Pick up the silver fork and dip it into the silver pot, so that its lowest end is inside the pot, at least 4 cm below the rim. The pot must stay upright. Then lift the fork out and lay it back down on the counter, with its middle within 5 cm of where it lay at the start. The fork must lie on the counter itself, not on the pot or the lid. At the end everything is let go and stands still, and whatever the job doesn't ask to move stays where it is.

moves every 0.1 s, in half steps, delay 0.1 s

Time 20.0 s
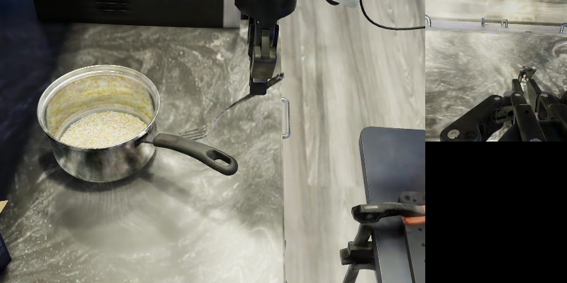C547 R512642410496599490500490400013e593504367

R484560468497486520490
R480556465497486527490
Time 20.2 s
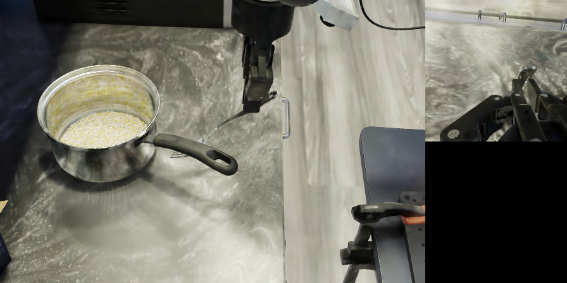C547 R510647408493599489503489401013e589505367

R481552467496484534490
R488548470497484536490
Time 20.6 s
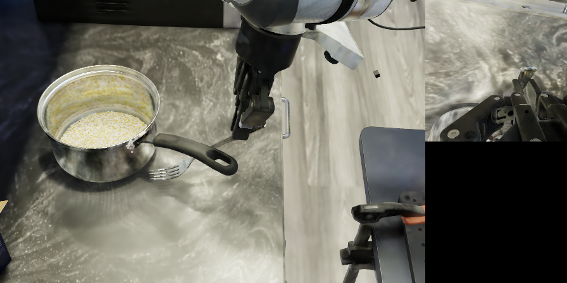C547 R507654403478596485510487401013e582506366

R487540489499482539490
R479538496499482542490
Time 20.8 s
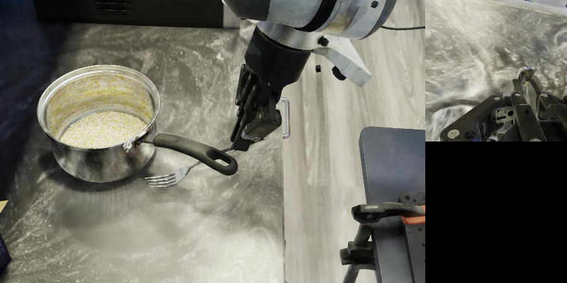C547 R507658401467593483516487402013e578507365

R466538501495480544490
R455538510493478548490
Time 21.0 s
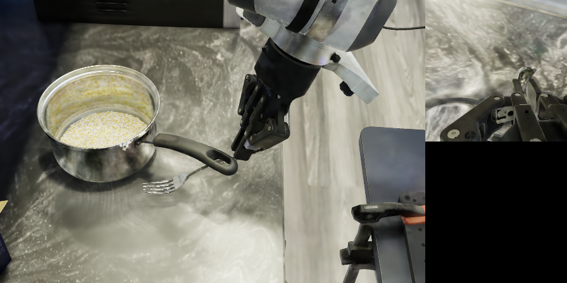C547 R507661400461590482519489402013e575508365

R441540517493480545490
R433542520496482541490
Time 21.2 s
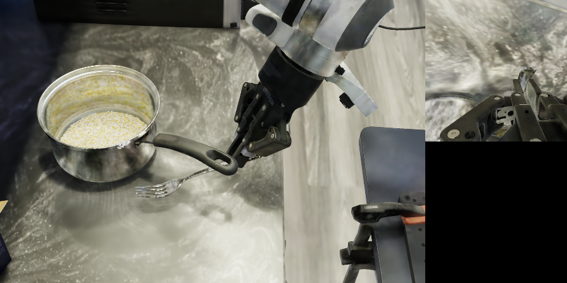C547 R504664399450583477527490404013e569511367

R426544519499486535490
R425542513502490529490
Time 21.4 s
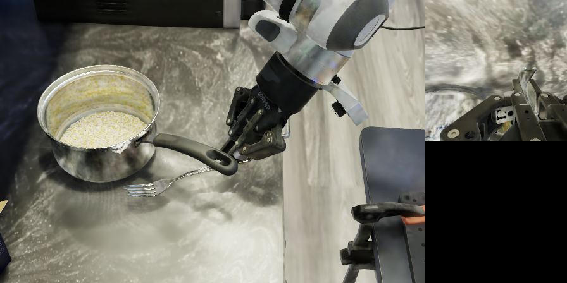C547 R502666400444579475530491405013e565513368

R432536509503494521490
R439532502504500519490
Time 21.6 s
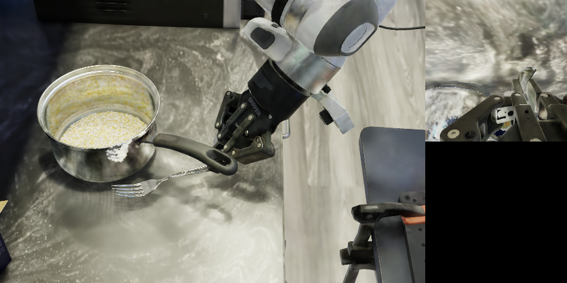C547 R496670402438574475533495406013e558517370

R449524499504504516490
R462516498502504512490
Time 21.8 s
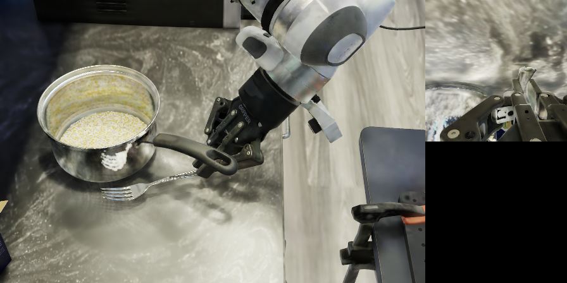C547 R493672402436573475533497406013e554520370

R469512497500500509490
R471508498499500507490
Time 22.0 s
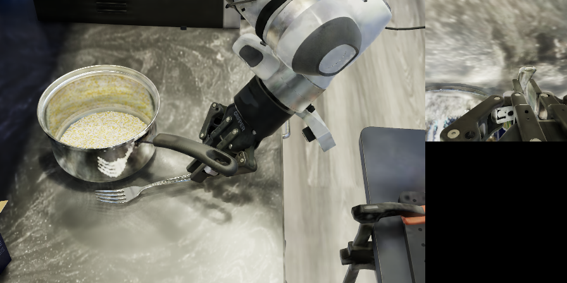C547 R491674402434572478531499405013e552522370

R471506498498498508490
R476504498498498508490
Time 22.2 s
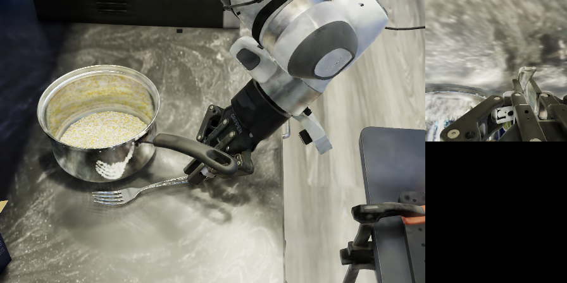C547 R490676402434572478531500405013e550523370

R476506495497498506490e478516485
R476506495499498505490e475518480
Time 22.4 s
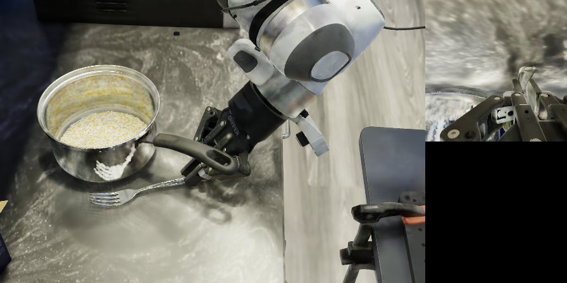C547 R489676402434572478531500405013e549524370

R479504496
R481504495
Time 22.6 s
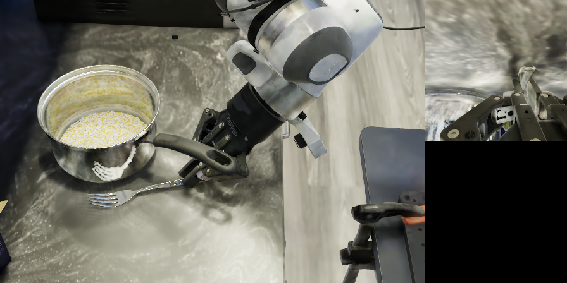C547 R487677402433571478531500405013e548525369

R484504496
R487502498
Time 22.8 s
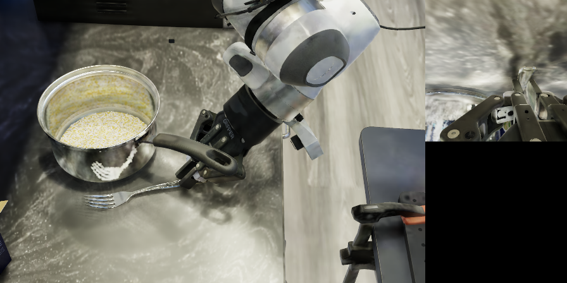C547 R487677401433571478532501405013e547525368

R490502499e485512486
R492502498e487510485
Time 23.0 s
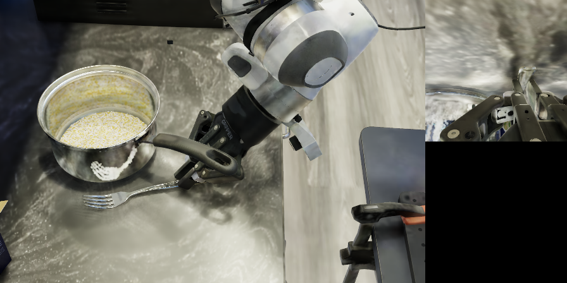C547 R486678401433571478532501405013e546526367

R492502498
R494502497
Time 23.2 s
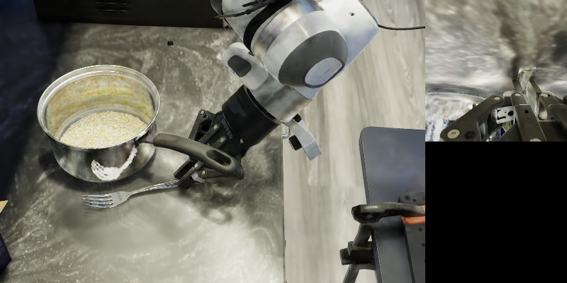C547 R486678402433571479532502405013e546526367

R494502497
R494502497
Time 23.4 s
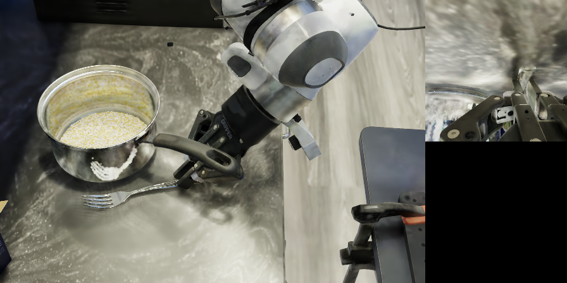C547 R486678401432570478532502405013e546526366

R495502496
R496502498
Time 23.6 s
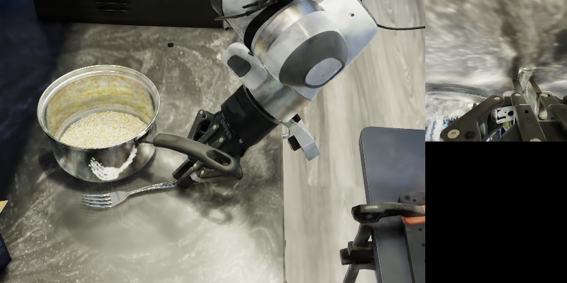C547 R485677401432570478532501405013e545526366

hold
hold
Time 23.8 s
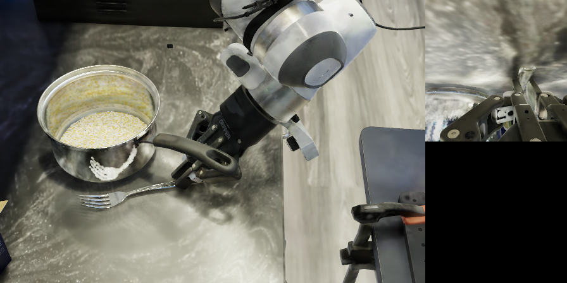C547 R485678401432570478532501405013e545527366

hold
R503500498500500500518
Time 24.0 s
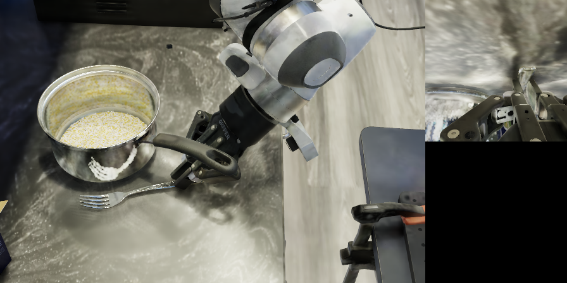C547 R485678401432570477532500405013e545527366

R504500500500500500518
R506498499500500500518
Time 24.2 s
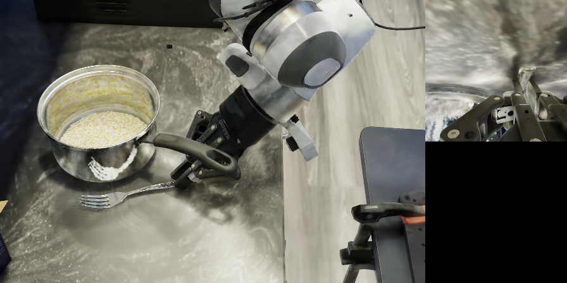C547 R485678401432570477532500405017e545527366

R507496501500500500510
R517488502500500500505e505494485
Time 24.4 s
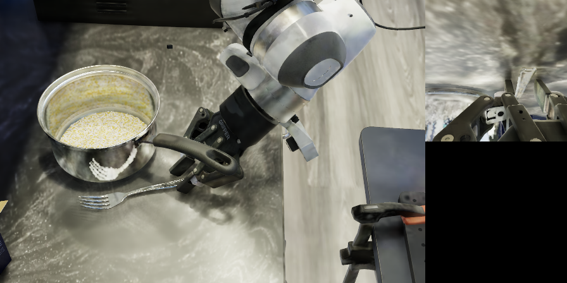C547 R485678401432570477532500405031e545527365

R528480505e512486484
R550464511500500500520
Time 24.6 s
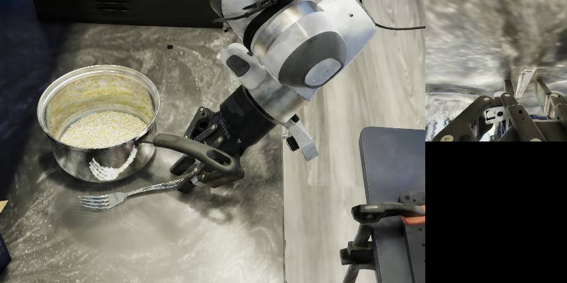C547 R485678402432570478532501405034e544527365

R564448512498500501516
R570436511497498502540
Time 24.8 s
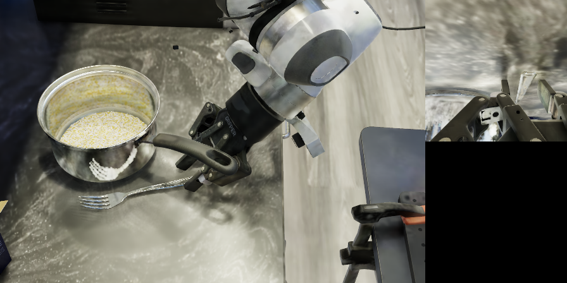C547 R488677404433571479531501405043e544527364

R570424506496498505539
R555426499494500506532
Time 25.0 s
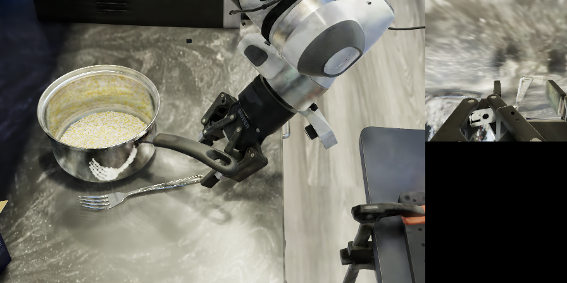C547 R492677405434572479531501405055e545526364

R541434491495500507523
R526448485494498506514e557458502
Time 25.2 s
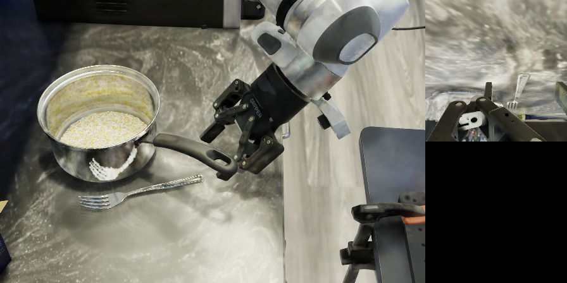C547 R497672407433572479531501405078e550522365

R516460484496498505505e544468500
R511468482
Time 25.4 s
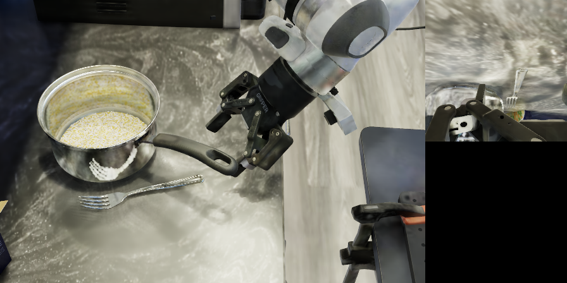C547 R498670408433571479530501405088e552520365

R507474480
R506476483
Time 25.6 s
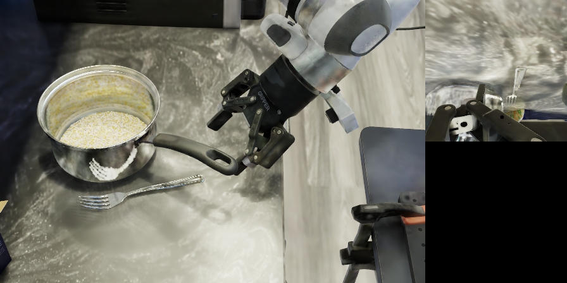C547 R499670407433571479531501405087e552520365

R508476486
R506476490
